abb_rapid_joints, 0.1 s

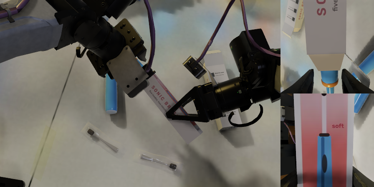R joints 21 100 56 -49 -65 -17, 204 -71 135, -34 84 -43, 37 -30 -88, 49. L joints -36 99 73 -40 18 99, 294 28 142, 13 -49 -86, -62 64 -45, 35. Camera 8 11 724, 36 -1 -93, 15 -99 7
T_ROB_R: MoveAbsJ [20.6,99.9,55.9,-49.2,-64.6,-16.9], vmax, fine, tool0;
T_ROB_R: g_MoveTo 48.9;
T_ROB_L: MoveAbsJ [-36.4,99.0,73.1,-39.8,18.3,98.8], vmax, fine, tool0;
T_ROB_L: g_MoveTo 35.3;

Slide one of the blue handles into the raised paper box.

T_ROB_R: g_MoveTo 47.1;
T_ROB_L: MoveAbsJ [-34.7,96.4,74.1,-43.6,18.7,100.4], vmax, fine, tool0;
T_ROB_L: g_MoveTo 35.7;
